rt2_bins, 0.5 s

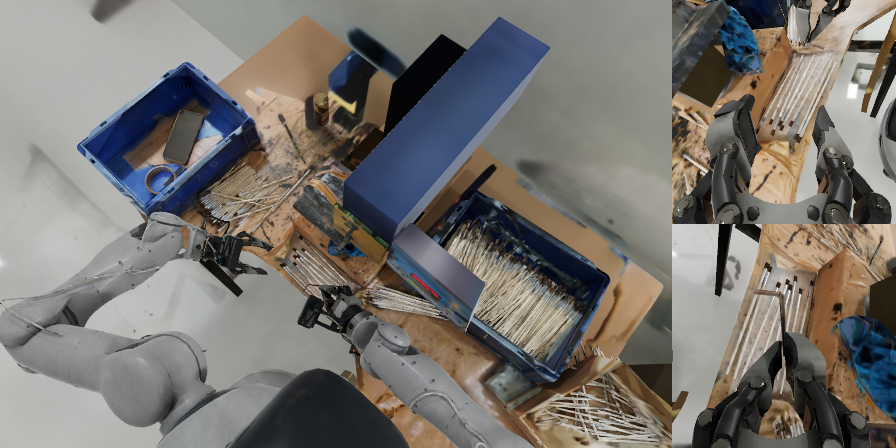R 330 207 88, 9 84 -54, 84 23 50, 2. L 276 354 132, 55 -77 -32, -83 -44 -35, 51. Camera 180 28 1205, 25 23 -94, 69 -72 0

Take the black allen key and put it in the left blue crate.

0 128 128 128 128 128 128 255 131 90 120 133 106 97 148
